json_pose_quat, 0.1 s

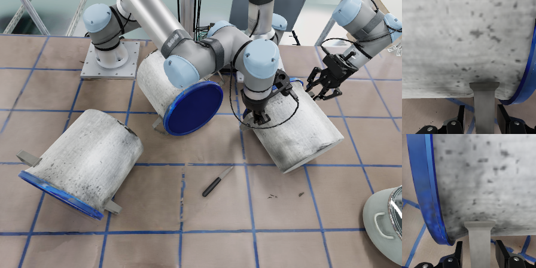R 440 234 174, -16 22 -96, 91 42 -5, 41. L 326 478 148, 14 -42 -90, -91 -41 5, 41. Camera 867 4 795, -49 6 -87, 2 100 6
{"right": {"position": [0.440, 0.234, 0.174], "rotation": [0.127, -0.537, -0.832, -0.052], "gripper": 0.041}, "left": {"position": [0.326, 0.478, 0.148], "rotation": [0.144, 0.821, -0.524, 0.177], "gripper": 0.041}}

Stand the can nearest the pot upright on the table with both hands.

{"right": {"position": [0.439, 0.234, 0.173], "rotation": [0.128, -0.538, -0.832, -0.052], "gripper": 0.040}, "left": {"position": [0.326, 0.476, 0.144], "rotation": [0.146, 0.820, -0.524, 0.177], "gripper": 0.040}}
